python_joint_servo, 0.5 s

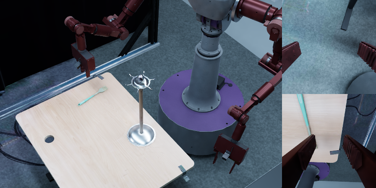R joints 154 -75 -82 -81 7 124 3, 577 -442 120, 0 0 -100, -27 -96 0, 43. L joints 75 89 -77 -82 9 46 -17, 460 394 -183, 48 -1 -88, -2 -100 0, 92. Base. Camera 1673 754 1654, -55 -41 -73, -60 80 0
right.servo_j([2.688, -1.303, -1.424, -1.420, 0.126, 2.172, 0.059])
right.gripper.move(0.043)
left.servo_j([1.309, 1.556, -1.343, -1.426, 0.158, 0.806, -0.290])
left.gripper.move(0.092)
base.move(0.000, 0.000, 0.000)

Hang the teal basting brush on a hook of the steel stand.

right.gripper.move(0.042)
base.move(0.026, 0.000, 0.046)
